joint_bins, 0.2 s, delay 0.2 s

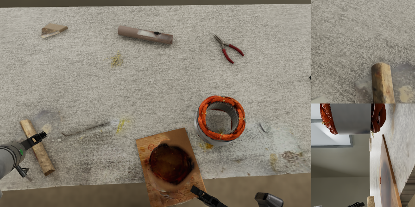R joints -27 113 -88 -70 -60 -94 142, 189 -115 6, 49 87 1, 0 1 -100, 66. L joints -28 -43 106 133 109 92 -282, 296 361 66, 34 24 -91, 58 -81 0, 66. Camera 173 -8 758, 35 2 -94, 5 -100 0

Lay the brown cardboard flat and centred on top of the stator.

129 128 128 129 128 127 128 255 128 128 128 127 128 128 128 255
